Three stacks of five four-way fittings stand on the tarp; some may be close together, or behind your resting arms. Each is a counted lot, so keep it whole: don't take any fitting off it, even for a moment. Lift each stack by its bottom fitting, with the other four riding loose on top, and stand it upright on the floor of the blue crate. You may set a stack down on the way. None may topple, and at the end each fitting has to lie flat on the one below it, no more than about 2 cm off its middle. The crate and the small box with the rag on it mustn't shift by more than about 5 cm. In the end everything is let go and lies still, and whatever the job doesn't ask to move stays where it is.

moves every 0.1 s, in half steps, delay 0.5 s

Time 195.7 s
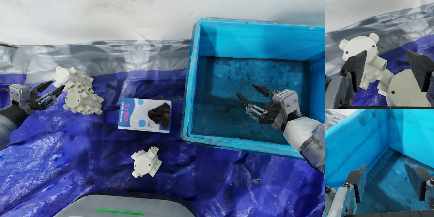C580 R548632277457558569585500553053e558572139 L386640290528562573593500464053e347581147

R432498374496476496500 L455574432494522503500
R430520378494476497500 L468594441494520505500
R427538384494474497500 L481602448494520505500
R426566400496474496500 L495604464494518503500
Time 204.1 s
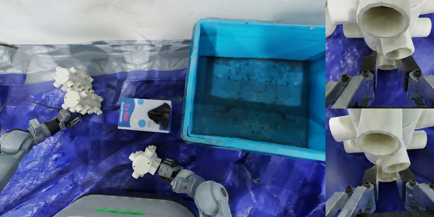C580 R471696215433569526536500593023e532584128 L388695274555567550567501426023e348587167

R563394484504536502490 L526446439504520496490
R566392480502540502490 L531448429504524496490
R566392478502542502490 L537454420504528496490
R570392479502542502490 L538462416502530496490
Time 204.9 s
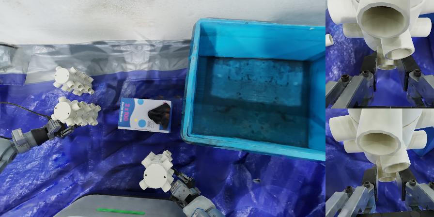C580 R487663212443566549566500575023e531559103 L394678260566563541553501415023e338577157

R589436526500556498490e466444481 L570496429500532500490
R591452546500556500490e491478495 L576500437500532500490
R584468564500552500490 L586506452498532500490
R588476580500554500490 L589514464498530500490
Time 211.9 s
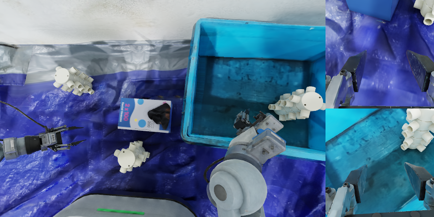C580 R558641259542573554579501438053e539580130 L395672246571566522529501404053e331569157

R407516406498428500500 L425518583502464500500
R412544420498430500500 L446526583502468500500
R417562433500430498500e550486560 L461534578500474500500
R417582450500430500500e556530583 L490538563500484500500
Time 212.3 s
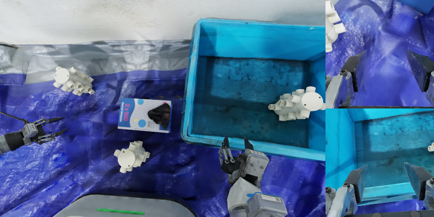C580 R537630242509571570599500486053e560542113 L376670258562567540554500416053e330568155

R418594465500430500500 L505540552500490500500
R420602479500430500500 L511530531
R418602488502430502500 L508518519
R417604498504434502500 L503508508
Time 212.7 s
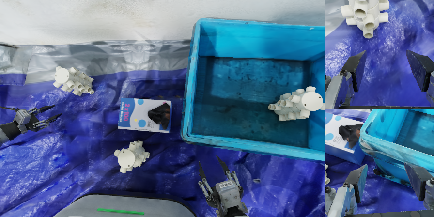C580 R517634225473570566592500538053e571522118 L362674274551567554572501431053e334574159

R414604504502440502500 L502504504
R417592514502454502500
R423582519504466502500
R441558516502480502500 L504502500
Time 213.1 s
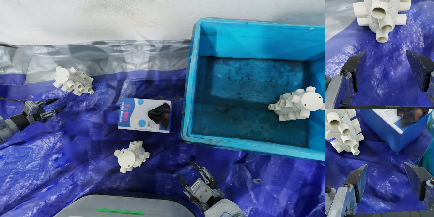C580 R499654217443570543561501579053e579534136 L363680283548567557577500436053e339580166

R461540514500492500500 L504502500
R483518508
R492504503
hold
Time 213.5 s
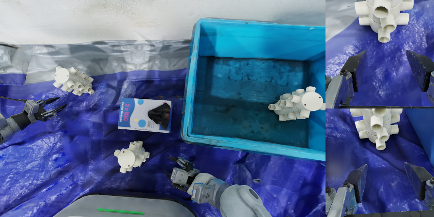C580 R482674215431570518525501597053e571560144 L362681284547567557577500436053e340580167

hold
R496498502
R496498502
hold
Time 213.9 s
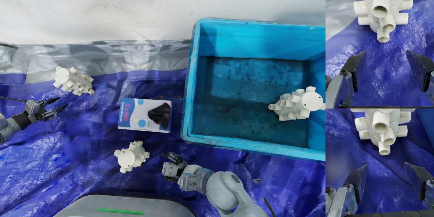C580 R476681217429570514520501598053e565570148 L363681284547567557577500436053e340580167

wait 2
R486510503 L507510511
R474520506 L514520521
R453542508 L528542538
R441560514 L535558551
R443556513 L537554549
R457550512 L526546540
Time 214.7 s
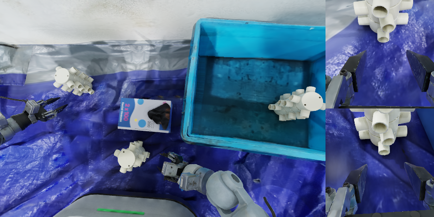C580 R475681217429570514519500598053e564571149 L363682284547567557577501436053e341581168

R471538509500502500482 L515536527498498502482
R476530506500500500482 L512528519498498500482
R486522503500500500476 L507520513498498500476
R488514505500500500485 L505516510498500500485
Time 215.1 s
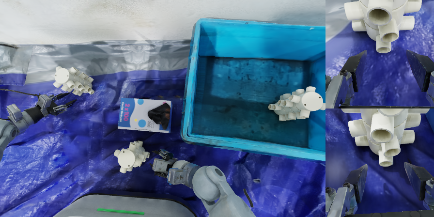C580 R465690219429569513519500598053e557579151 L370690292548566557576501435053e347586177

R494510503500500498491 L503508506500500500491
R494504503 L502504504
R496502500500502500476 L502504502500500500476
R496500500500502500476 L500502500500500500476
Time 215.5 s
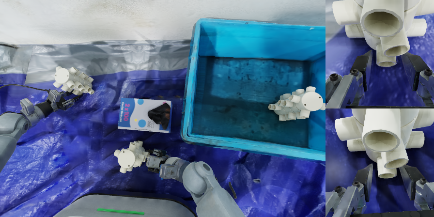C580 R458697221429569513519500598035e550585153 L374696298547567557577501436035e353589186

R498500500500500500478 L500502498498500500478
R500500500500500500478 L500502498498500500478
R500500500500500500478 L500500498500500500478
R500496500 L500496498
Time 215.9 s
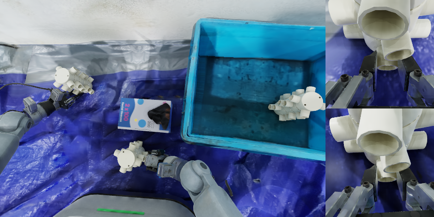C580 R457698221429569513519500598023e548587154 L375698299547567557577501436023e354589188

R500490500 L500490498
R500486500 L498486500
R498482502 L498482504
R498488504 L499484508
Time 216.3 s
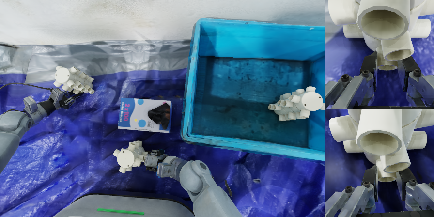C580 R456698221429569514519500598023e548587154 L375698299547567557577501436023e354589188

R498492504 L499490508
R500496502 L497494506
R500496502 L497494506
R500496502 L497492506
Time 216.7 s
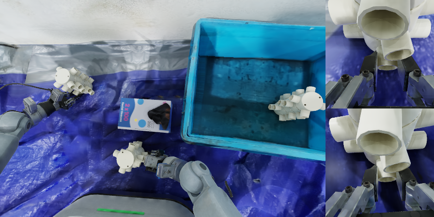C580 R456697221430570513519500598023e549586154 L375697298547568556576500436023e354589187

R500496504 L499492508
R500496502 L499494506
L500496504
L500496504
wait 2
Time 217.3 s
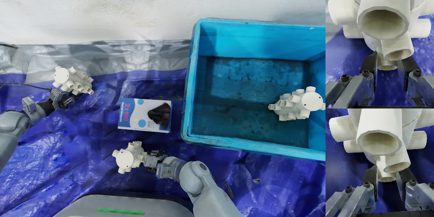C580 R456696221430570513519500598023e549586153 L375696299547567557577501436023e353589186

hold
hold
R500488500 L500492498
R502476500500502502490 L500486498
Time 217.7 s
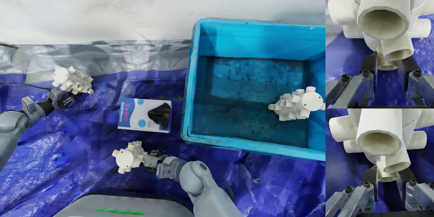C580 R456696221429569514519500598023e549586153 L375696299547567557577501436023e353589186

R508450503500508502490 L503474490500502500490
R514430503500514502490 L508466479500504500490
R521402508502522504490 L517456464502510498490
R527388508502526504490 L526452451502516496490
R533380511504530504490 L530452437504520496490
R536376515505534506490 L533452427504522498490
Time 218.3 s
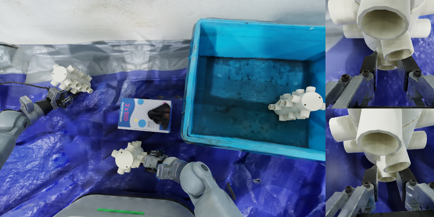C580 R457692221429569514520500598023e551583151 L375693299547567557577501436023e352588184

R542380520503538506490 L538458416504524498490
R547384526502538504490 L540462416504524496490
R554390535502540502490 L542472412502526496490
R558394545502542502490 L542480410500526498490
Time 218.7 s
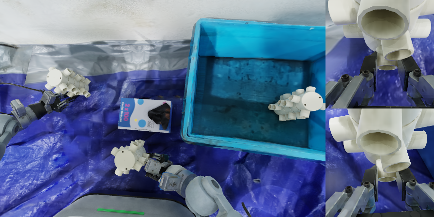C580 R463673223432568527537500593023e559573141 L378684292553565554571500430023e346585176

R570410556502546502490 L544488408500528498490
R578422565504548500490 L545494405498528498490
R591444568502548500490 L545500405498528500490
R599458569502548500490 L547500405498528500490
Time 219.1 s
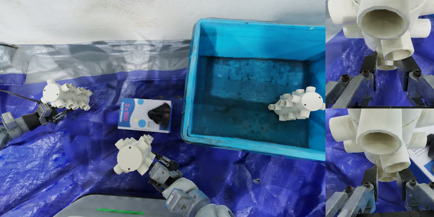C580 R472650228440565547562501579023e564558129 L385675276563562546559501419023e339579166

R611478568502550498490e439540470 L553500407498528500490
R611488568502550498490e436552482 L556500410498530500490
R613500568502548500490 L564500416498530500490
R615510566502548500490 L567502419500528500490
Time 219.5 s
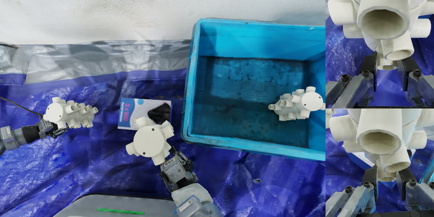C580 R488633240458564564584501554023e560552119 L393672259571562534542501409023e335574160

R616524563500548498490 L576508429500528500490
R611532566500548498490e456578548 L581516438498528500490
R607542568500548500490e462580564 L590522457498526500490
R597552567500546500490 L590528469498524502490
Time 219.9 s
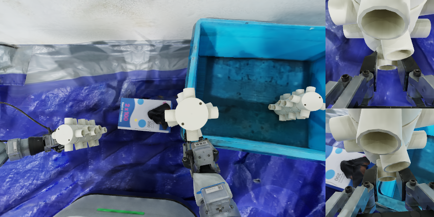C580 R509629253484564575598501521023e549560114 L403672242576562518522501403023e333571157

R593564566500544500490 L588538476498522504490
R589568566498544500490e465568596 L585544480499520506490
R588570564496544500490e478558609 L573548485498516504490
R587570568498542500490 L561548488500514502490
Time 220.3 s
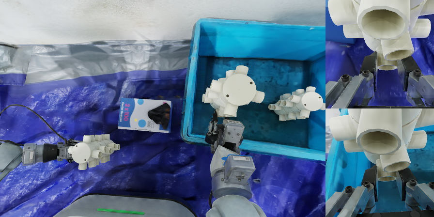C580 R533634266511564576599501485023e538575120 L418674229577563503502501400023e335574159

R585574566498542502490 L537552488498510502490
R586576562496542502490e486532628 L525550490498506502490
R588576562496542502490e499518635 L511548493
R586578562494540501490 L507542493
